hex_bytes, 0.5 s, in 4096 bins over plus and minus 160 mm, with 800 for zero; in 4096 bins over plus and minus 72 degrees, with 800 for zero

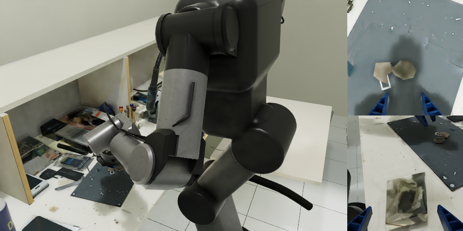R 31 649 957, -60 46 -65, -74 -1 67, 73. L -183 653 811, -8 82 56, 99 -1 15, 33. Camera 702, 1 48 88, 100 -2 0

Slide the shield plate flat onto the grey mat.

8428017A78008008004327DE82D83780F7D57F0A94
